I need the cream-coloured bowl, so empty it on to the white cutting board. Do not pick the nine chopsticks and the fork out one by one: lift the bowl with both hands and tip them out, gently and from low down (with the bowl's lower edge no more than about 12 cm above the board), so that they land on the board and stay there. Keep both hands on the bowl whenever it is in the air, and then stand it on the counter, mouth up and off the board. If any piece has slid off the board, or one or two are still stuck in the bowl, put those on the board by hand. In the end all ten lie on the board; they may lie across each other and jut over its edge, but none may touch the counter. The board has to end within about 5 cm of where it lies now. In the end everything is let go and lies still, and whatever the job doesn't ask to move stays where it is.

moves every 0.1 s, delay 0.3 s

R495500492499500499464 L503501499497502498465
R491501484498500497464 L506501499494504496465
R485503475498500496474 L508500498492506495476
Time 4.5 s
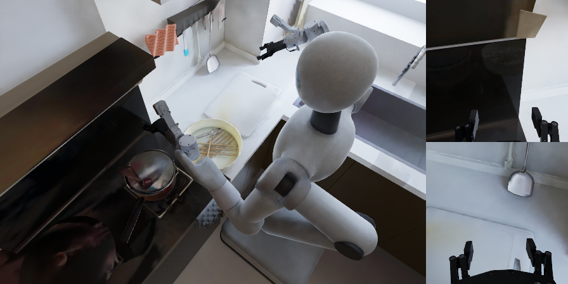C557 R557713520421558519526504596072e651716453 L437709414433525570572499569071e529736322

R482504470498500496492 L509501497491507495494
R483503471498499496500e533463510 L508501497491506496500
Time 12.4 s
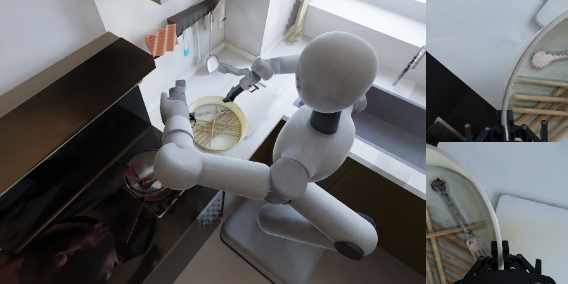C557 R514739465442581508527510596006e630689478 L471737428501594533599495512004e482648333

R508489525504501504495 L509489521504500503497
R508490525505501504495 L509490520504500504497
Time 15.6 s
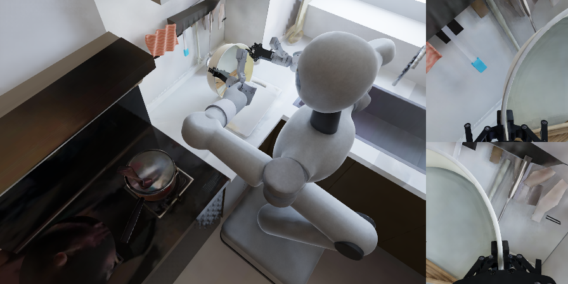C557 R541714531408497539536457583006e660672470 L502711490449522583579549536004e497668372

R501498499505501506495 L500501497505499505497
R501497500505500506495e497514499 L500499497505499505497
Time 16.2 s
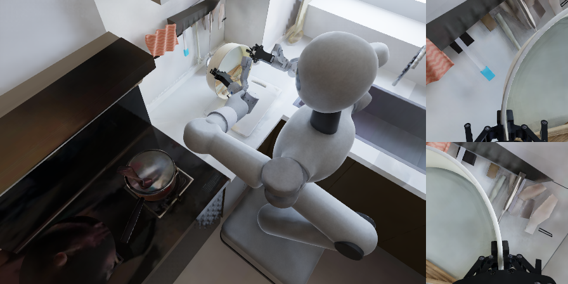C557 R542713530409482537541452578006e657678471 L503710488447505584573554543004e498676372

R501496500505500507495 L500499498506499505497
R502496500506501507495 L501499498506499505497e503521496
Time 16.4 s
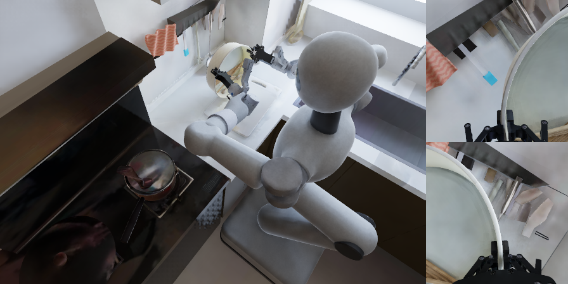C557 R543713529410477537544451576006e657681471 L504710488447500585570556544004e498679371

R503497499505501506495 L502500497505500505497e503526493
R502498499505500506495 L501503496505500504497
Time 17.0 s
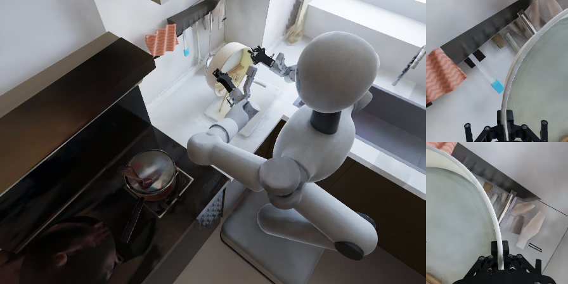C557 R545712528413462533549448570006e653688471 L505709486448484584564558551004e500690369

R504495497506500506495 L502501494505499504497
R505490497506500507495e497516494 L503495495506499505497
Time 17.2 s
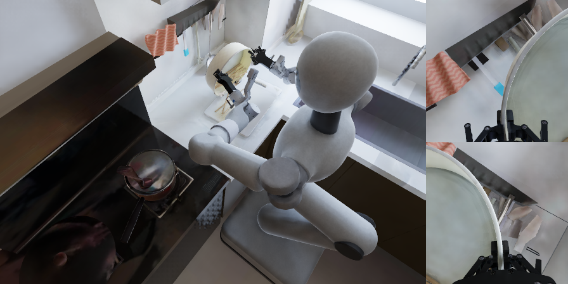C557 R545712527415457532552448568006e652691470 L506709485449478583561559553004e501693369

R506486497506501508495e499514494 L505490495506499506497e505515495
R508486496505501508495 L506488494506500506497e505518492
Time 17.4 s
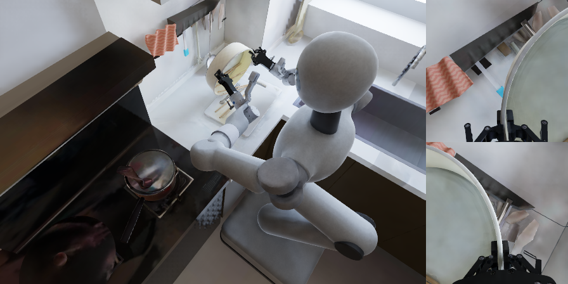C557 R546712526417453530554447566006e651694470 L507709484450473582559559555004e502698368

R507484494506500507495 L505489492506500505497
R508481495507500508495 L506486493507500506497
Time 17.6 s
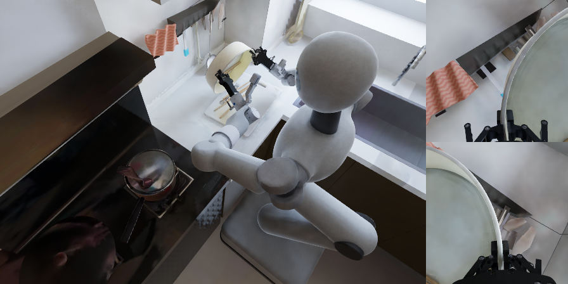C557 R547710525419448527556447564006e650697469 L508707483451467580556559558004e503700367

R509480495507501509495 L507484493507499506497e505511495
R509480495506501509495 L508483493507499507497e506514493
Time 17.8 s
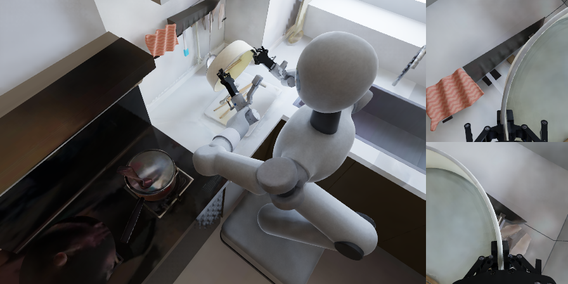C557 R549707524422443525558447561006e650699468 L510704482453461579553559561004e504703366

R505488497504501505495 L503492495504499503497
R502494500e501507495 L499498499
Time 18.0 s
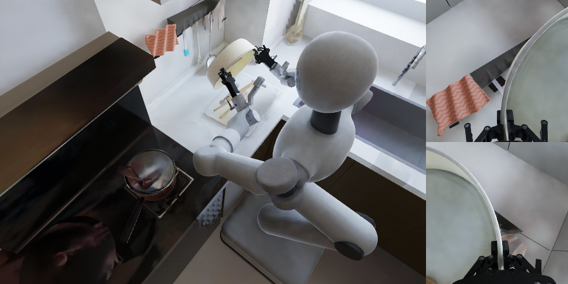C557 R550704522425438522561447559006e650700467 L512701480455454577550558564004e505704365

R501496501e501506496 L498500501
R501497501
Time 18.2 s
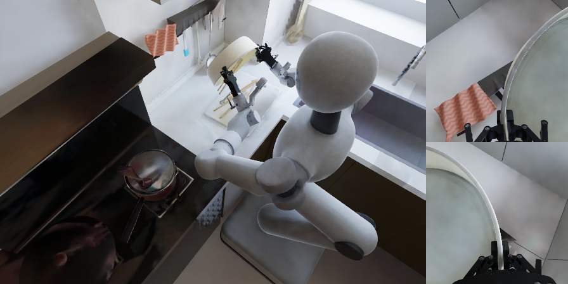C557 R552701521428433519564448556006e649701466 L513698479457449574547558567004e506706364

R501497501
R501497501
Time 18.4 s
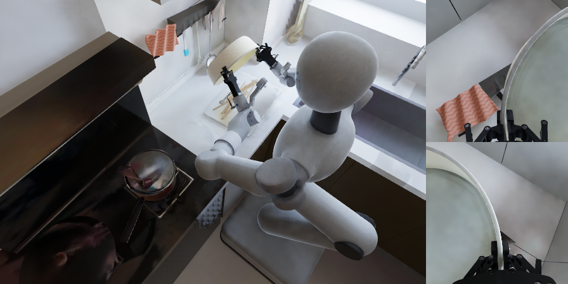C557 R552700521428433519564447556006e650702466 L513698478457449574547557567004e506707364

R500497501
R500497501
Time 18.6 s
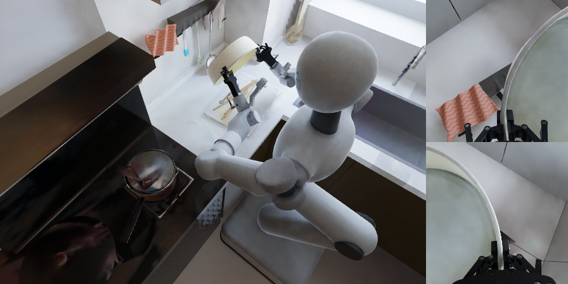C557 R552700521428433519564447556006e650703465 L513698479457449574547557567004e506707364

R500498501
hold
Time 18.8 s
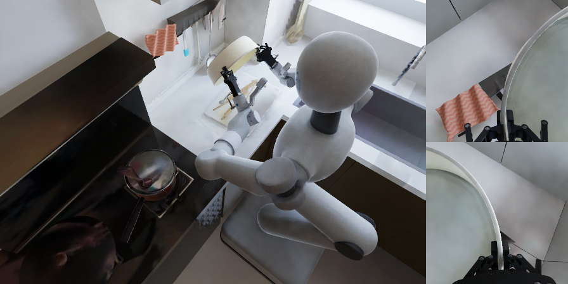C557 R552700521429433519564448556006e650703465 L513698479457449574547557567004e506707364

hold
hold
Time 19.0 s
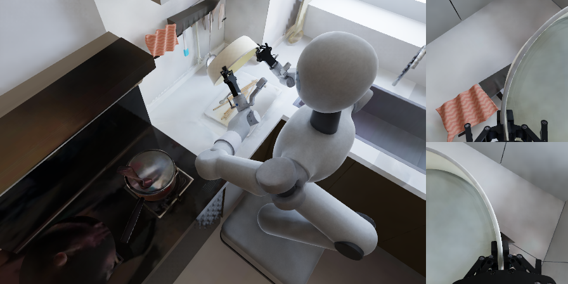C557 R552700521429432519565448556006e650703465 L513698479457449574547557567004e506707364

R499499503497500498495 L498499502497500497497
R497499505494500495495 L496499504494500494497
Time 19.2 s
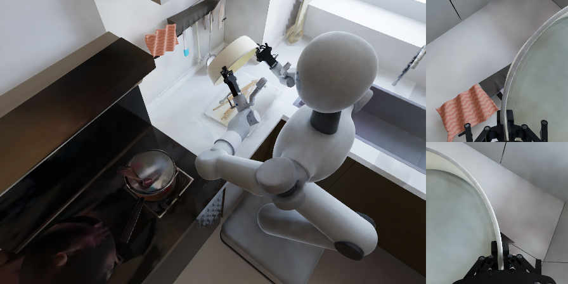C557 R552700521429432519565448556006e650703465 L513698479457449574547557567004e506707364

R494499506491499490495 L493498505491500490497e496508487
R492499507488499486495 L490498507488500487497e497511486
R491499507488499485495 L489500507488500486497
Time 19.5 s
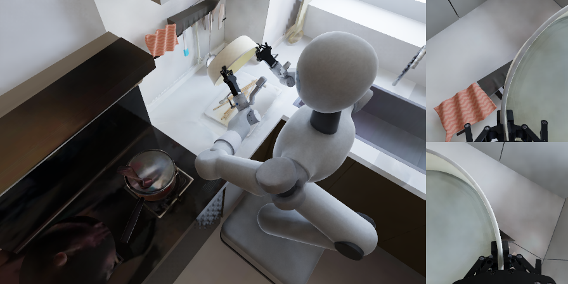C557 R551700522428434522564449557006e651701466 L513698480455452576549558565004e505707364

R492500507488499485495 L490500508488500486497
R492501507488500486495 L490500507487500486497
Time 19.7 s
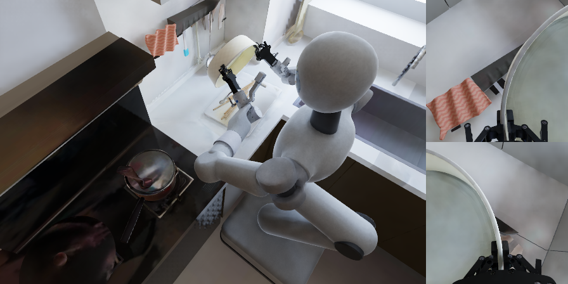C557 R550700524423442527560449562006e654695468 L511698481452462579553559561004e505708362

R492501507488500486495 L490499507487500486497
R491503503488499486495 L489500503488500487497e499499499
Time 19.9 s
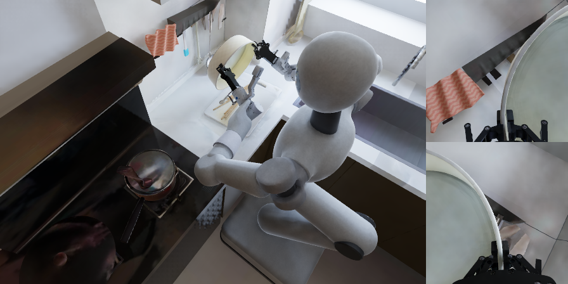C557 R548700525417453531554449567006e657687469 L509699483449475582559559555004e504708360

R491503499488499486495 L489501500488500487497e498499498
R489506493488500486495 L487504493488500487497
